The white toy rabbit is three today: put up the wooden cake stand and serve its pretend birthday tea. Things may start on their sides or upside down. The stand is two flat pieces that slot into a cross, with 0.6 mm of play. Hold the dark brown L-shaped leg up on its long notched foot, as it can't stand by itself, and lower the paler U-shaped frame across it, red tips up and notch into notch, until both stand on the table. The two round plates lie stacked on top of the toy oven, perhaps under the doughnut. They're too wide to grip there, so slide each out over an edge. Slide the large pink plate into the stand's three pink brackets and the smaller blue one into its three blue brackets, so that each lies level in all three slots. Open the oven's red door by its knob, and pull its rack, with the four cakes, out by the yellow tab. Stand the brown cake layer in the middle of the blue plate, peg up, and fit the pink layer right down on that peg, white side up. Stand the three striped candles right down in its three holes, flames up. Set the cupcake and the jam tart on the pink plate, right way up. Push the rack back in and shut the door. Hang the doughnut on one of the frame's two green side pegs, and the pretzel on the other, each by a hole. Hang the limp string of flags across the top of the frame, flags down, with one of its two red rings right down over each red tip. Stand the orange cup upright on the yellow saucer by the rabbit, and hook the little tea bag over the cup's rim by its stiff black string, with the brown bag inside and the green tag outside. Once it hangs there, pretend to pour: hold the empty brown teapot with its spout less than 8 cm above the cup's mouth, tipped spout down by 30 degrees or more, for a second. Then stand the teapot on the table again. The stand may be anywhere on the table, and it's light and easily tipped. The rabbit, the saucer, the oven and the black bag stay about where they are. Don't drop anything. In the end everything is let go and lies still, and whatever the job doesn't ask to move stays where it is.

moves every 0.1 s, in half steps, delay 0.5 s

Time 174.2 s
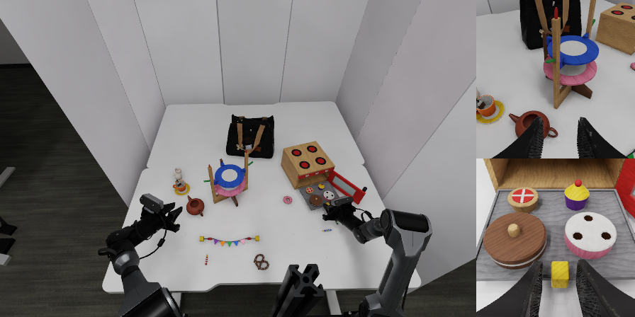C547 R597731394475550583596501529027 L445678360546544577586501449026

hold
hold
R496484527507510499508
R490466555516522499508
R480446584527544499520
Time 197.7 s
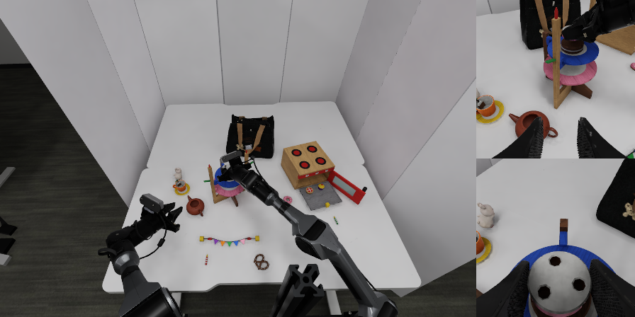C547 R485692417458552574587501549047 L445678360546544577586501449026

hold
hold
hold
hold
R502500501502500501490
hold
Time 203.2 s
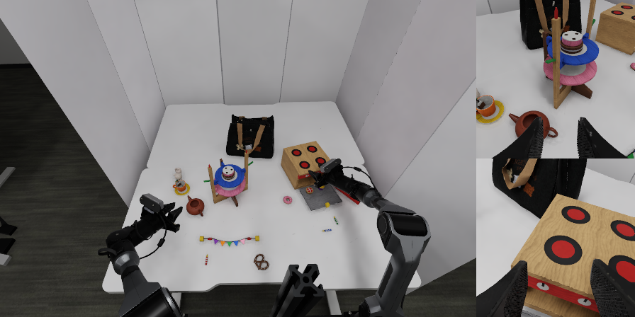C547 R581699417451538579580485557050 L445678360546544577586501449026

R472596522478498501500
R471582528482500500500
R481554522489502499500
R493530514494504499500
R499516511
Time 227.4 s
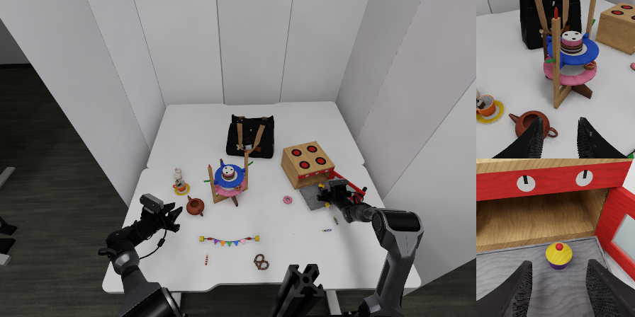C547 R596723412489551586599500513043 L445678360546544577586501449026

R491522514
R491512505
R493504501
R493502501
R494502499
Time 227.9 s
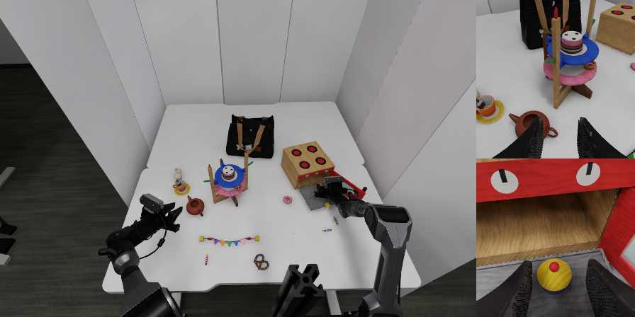C547 R596729420489550586599500513043 L445678360546544577586501449026

R493504497
R495504497
R496504498
R499504497
hold
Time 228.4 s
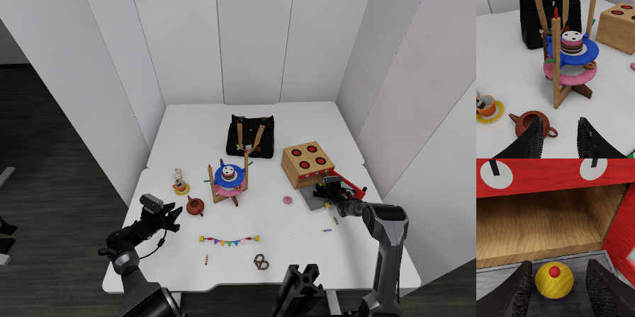C547 R596731422489550586599500513043 L445678360546544577586501449026

hold
hold
R500502500500500500474
R500502500500500500474
R500500500500500500487
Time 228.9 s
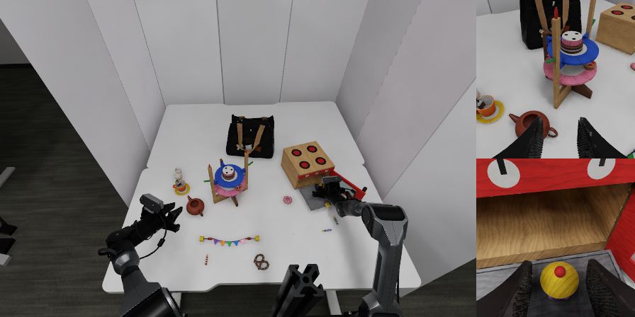C547 R595731422489550586599500513043 L445678360546544577586501449026

R500500500500500500490
R500500500502500501490
R500500500502500501490
R502474496
R503448495
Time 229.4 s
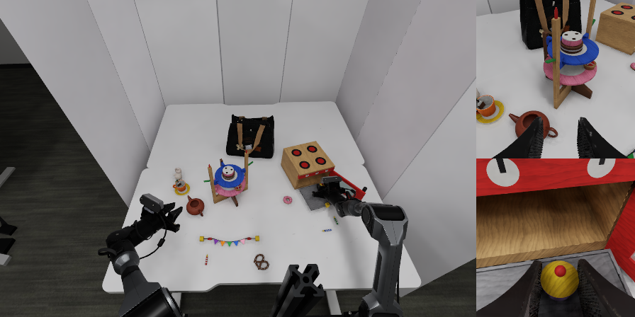C547 R595732422489551586599500512028 L445678360546544577586501449026

R506430474
R510422456
R487444448496496500490
R470468451490494502490
R426494465483488503490
R386510475478482505490
R370516485476480504490
R376514495479482503490
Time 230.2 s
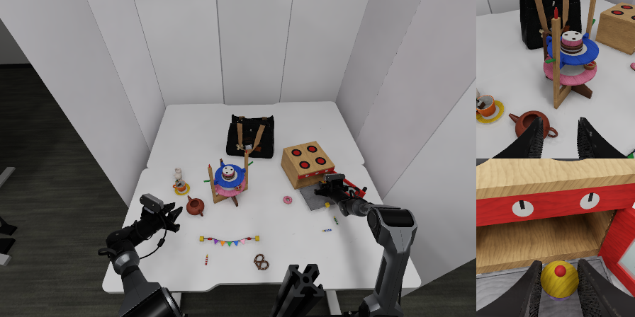C547 R595722418489550586599501513028 L445678360546544577586501449026

R372516495478486499490
R362522488476486495490
R350522476476488491490
R347520468476492491490
R351512459481496489490
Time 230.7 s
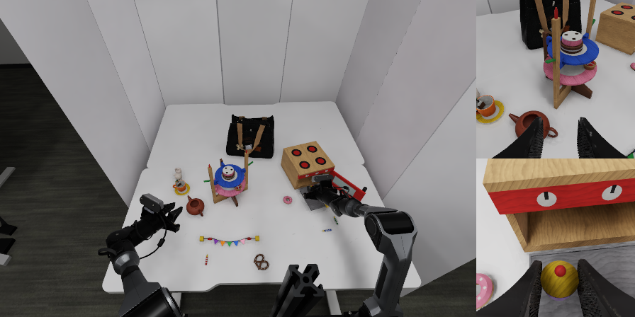C547 R577722411480560577598506521028 L445678360546544577586501449026

R354508453485498484490
R358492449495504482490
R362482446501508483490
R371464446513514486490
R379452447520516490490
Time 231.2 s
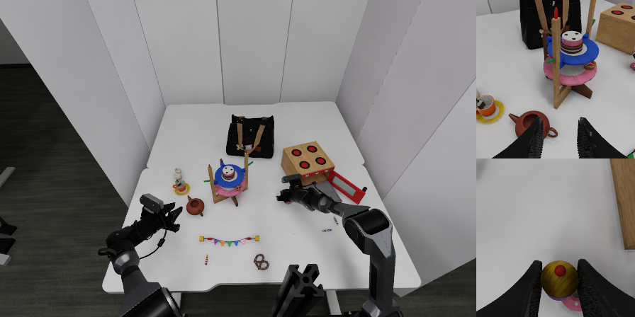C547 R546726407475573563595507530028 L445678360546544577586501449026

R392440451527518495490
R402434454531520499490
R414426453536520508490
R421422452538520513490
R428428464535518514490
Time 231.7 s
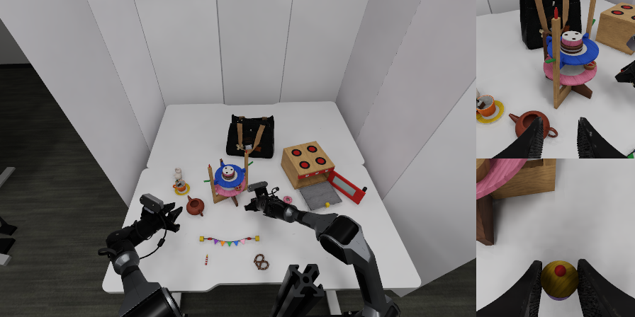C547 R514725395483576562596497529028 L445678360546544577586501449026

R435436478533516515490
R460466514524512509490
R481492544517508506490
R497508563511506501490
R508510572507506499490
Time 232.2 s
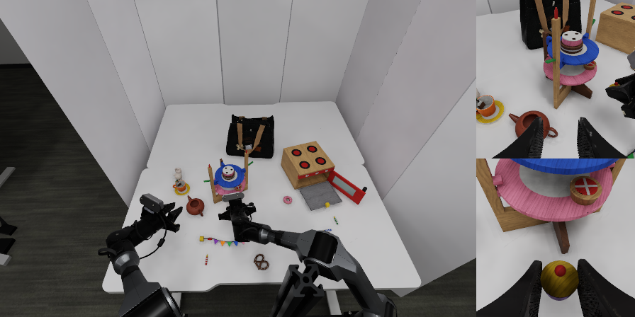C547 R492713383487561578598496519028 L445678360546544577586501449026

R507502570504504500490
R505494564
R501492558
R502494556
R504494539
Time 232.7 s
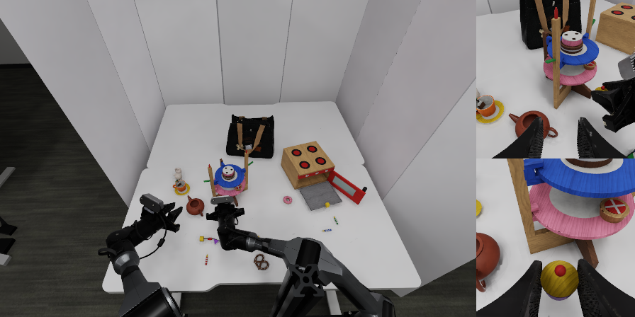C547 R483711385488552585599500514028 L445678360546544577586501449026

R505494522
R506490512
R505488509
R503488508
R503488508
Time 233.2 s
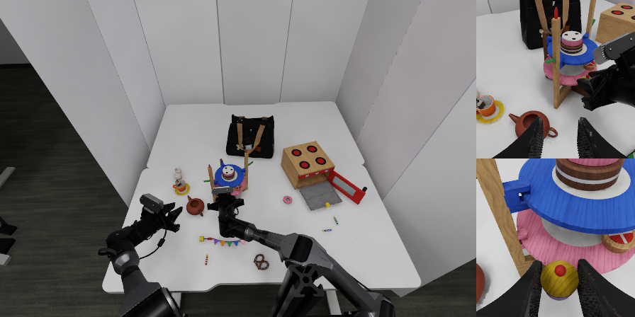C547 R483713396490551585599499513028 L445678360546544577586501449026

R503488508
R503490508
R502494505
R501496503
hold
hold
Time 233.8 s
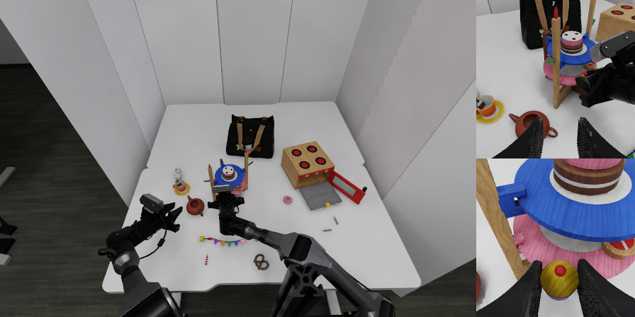C547 R483713398490551585599499512028 L445678360546544577586501449026

R503504517
R508510535
R508516539
R509524533500500500490
R506522516
R500516504
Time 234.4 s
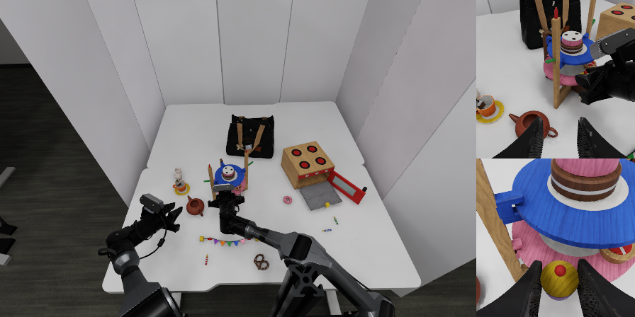C547 R483712399490550586599500512028 L445678360546544577586501449026

R496508498
R498508499
R498508499
R499506497
R498504499
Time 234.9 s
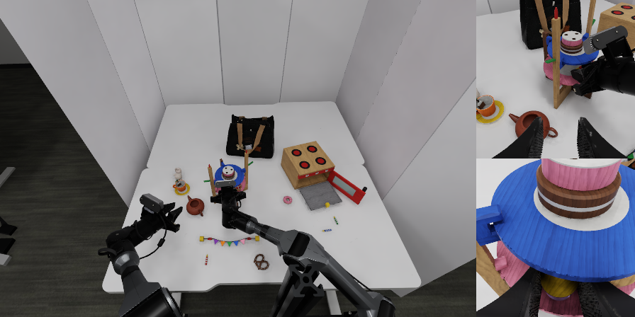C547 R485714405490549586599500512028 L445678360546544577586501449026

hold
hold
R497502496500500500514
R495502496500498500510
R497502496500500500505
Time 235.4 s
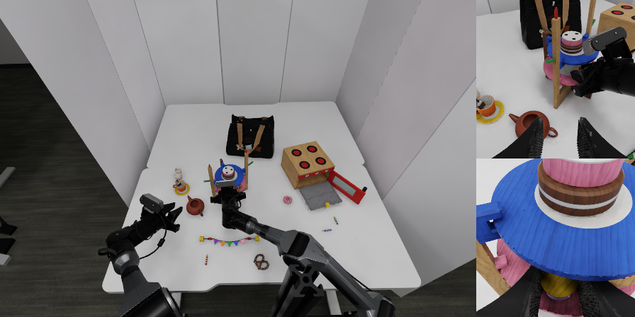C547 R485714405489550586599499513028 L445678360546544577586501449026

hold
R504488482
R505472465
R510454447
R510436436
R519432441
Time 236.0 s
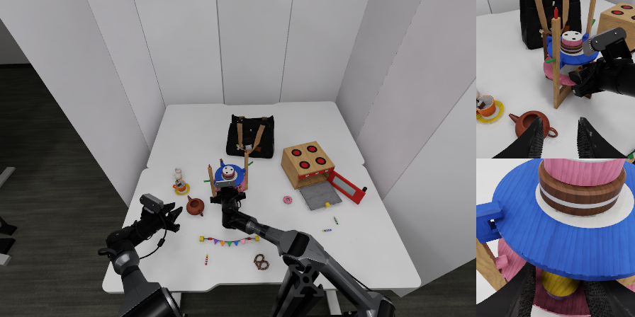C547 R484714405489550586599500513038 L445678360546544577586501449026

R529436447
R549440448
R562442443501502498500
R588458453496500494500
R606472468493498492500
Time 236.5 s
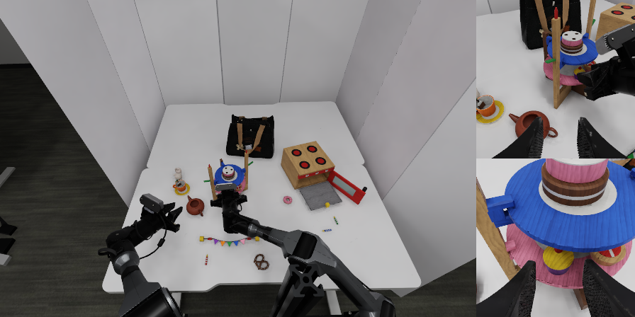C547 R486709397488550586599500514038 L445678360546544577586501449026

R621506502486492487500
R630532533483490485500
R624546547481488484500
R608550547482488487500
R612554539479486492500
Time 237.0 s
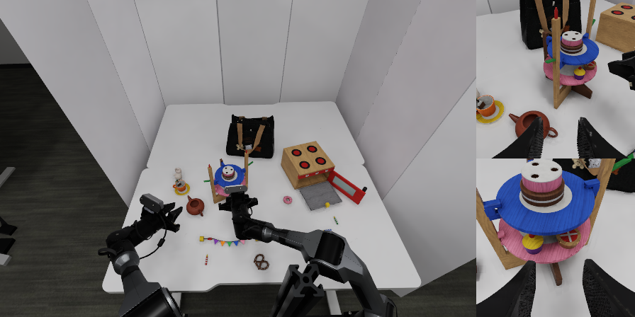C547 R497699386489552585599498514038 L445678360546544577586501449026

R625558535478486494500
R642556527480486500495
R649552517483486503495
R652542505491486509500
R653532495496486514500
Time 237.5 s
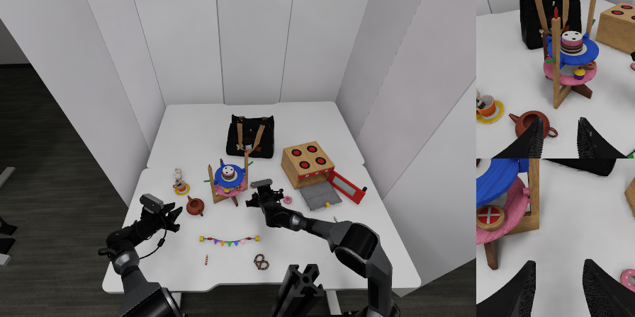C547 R522706393489563577597492521038 L445678360546544577586501449026

R653518481506490516500
R651504474512492517500
R640488471523498513500
R629478470527504513500
R616474466532508508500
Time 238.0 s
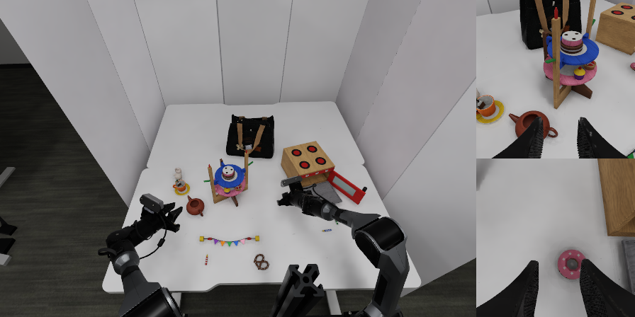C547 R553717399482572567595496530033 L445678360546544577586501449026

R610474463534508507500
R587494470529508505500
R563512479522506504500
R535536488514506502500
R518554491506504501500
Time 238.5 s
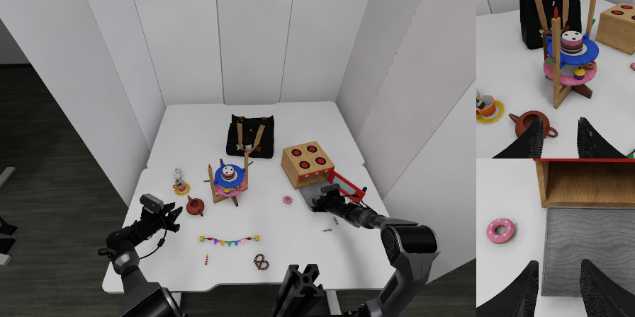C547 R583719393473564572595503533033 L445678360546544577586501449026

R509540495
R508518497
R505504498
R505502498
R504502497
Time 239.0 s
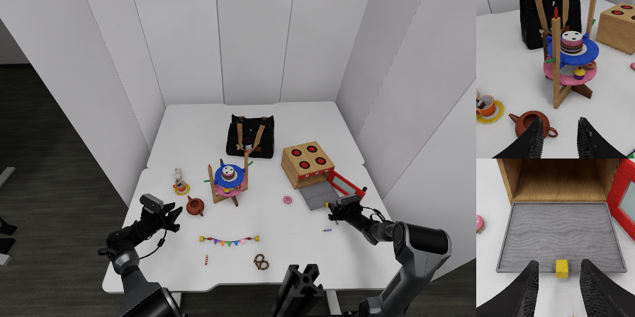C547 R598721388474551582595501530033 L445678360546544577586501449026

R504502497
R504504495
R504504497
hold
hold
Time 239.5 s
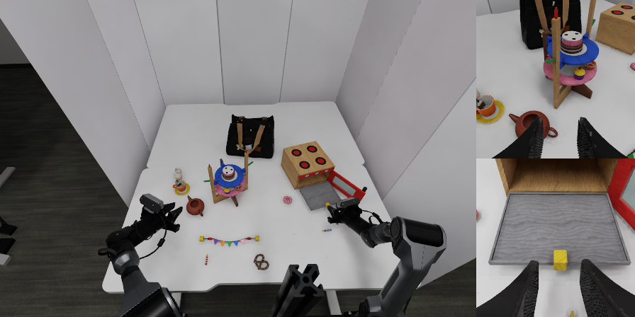C547 R598724388474551582596500530033 L445678360546544577586501449026

hold
hold
R492516521500500500495
R484532543500500500495
R483534554
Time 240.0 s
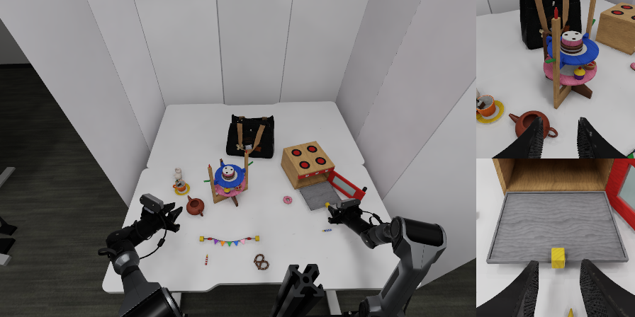C547 R599725388475551583596501528033 L445678360546544577586501449026

R482528553
R486514535
R491502520
R492494512
R493492510
R493492510
R493492510
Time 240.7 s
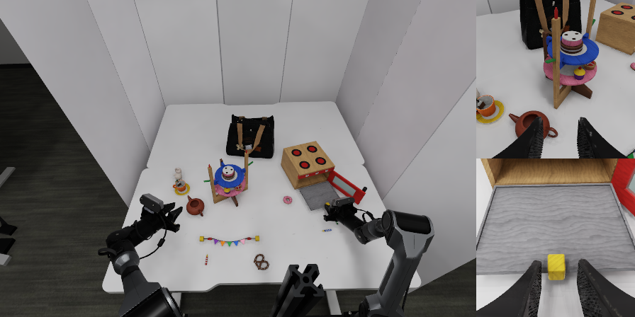C547 R597732394476552582596501527029 L445678360546544577586501449026

R494494508504498500478
R496496505503498499478
R497498501500498500491
R499498502500500500494
R500500500500500500494
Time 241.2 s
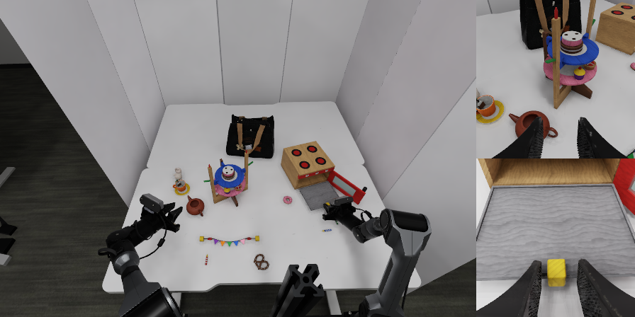C547 R597732395476551582596501527029 L445678360546544577586501449026

R500500500500500500494
hold
hold
hold
hold
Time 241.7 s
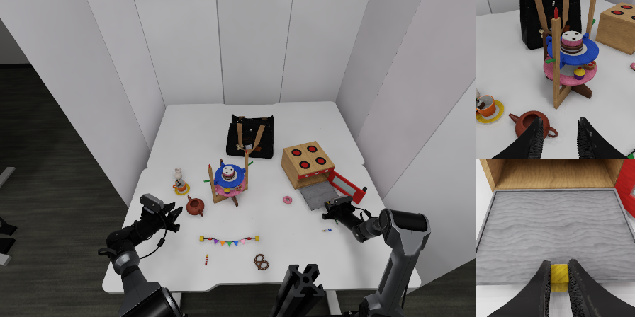C547 R596732396476551583596501528014 L445678360546544577586501449026

R497500512
R494500522
R490498535
R486498544
R481498564
R476498579
R474496587
R473496589
R475496586
R477496582
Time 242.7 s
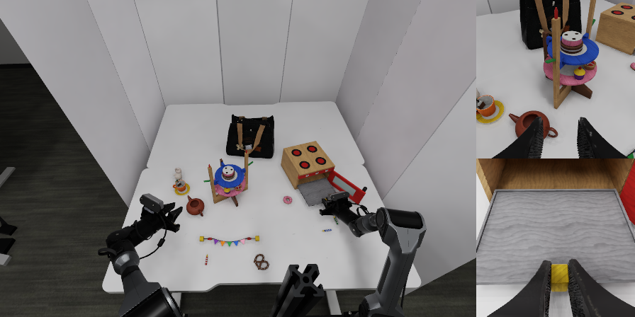C547 R595732403475550583596500528014 L445678360546544577586501449026

R483496565
R488498549
R492498536
R492498532
R498498519
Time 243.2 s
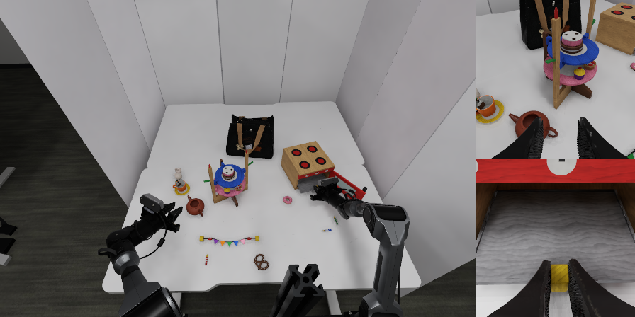C547 R589732421476550583596500528014 L445678360546544577586501449026

R500498509
R501498503
R501498503
hold
R501498503
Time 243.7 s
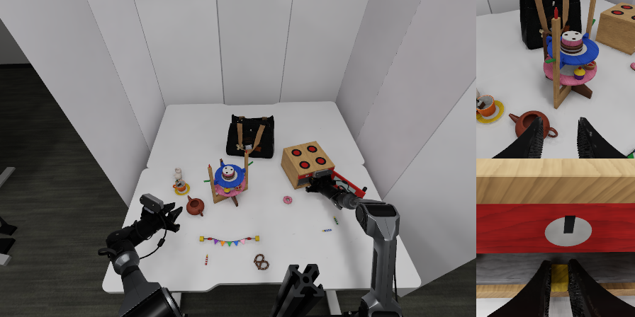C547 R586732431476550583596500528014 L445678360546544577586501449026

R501498503
R501498503
R503496504500500500514
R503496504500500500514
R504496502500500500509
R504502497
R509490480
R515476463
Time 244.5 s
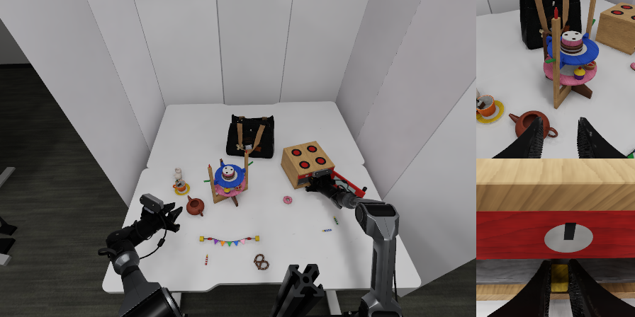C547 R586732431476551583596500528014 L445678360546544577586501449026

R520452443
R524430434502500501500
R531406424
R532392418503498504500
R531392406
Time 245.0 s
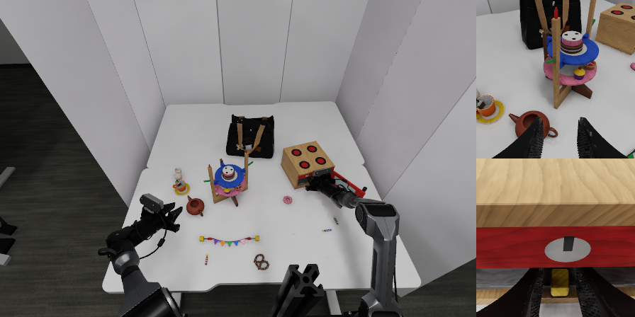C547 R586731431475550583596501528027 L445678360546544577586501449026

R529402396
R529426396
R529444401497504496500
R552456418496512489500
R574462431497520483500
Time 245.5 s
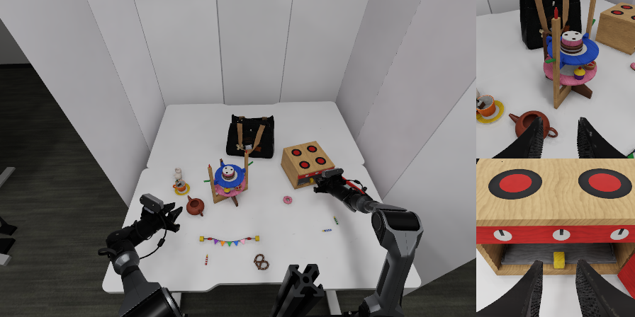C547 R590713417474549583596501529027 L445678360546544577586501449026

R609472465499530475500
R630482493501536470500
R625494508499534469500
R612498515498530472500
R624514514489532473500
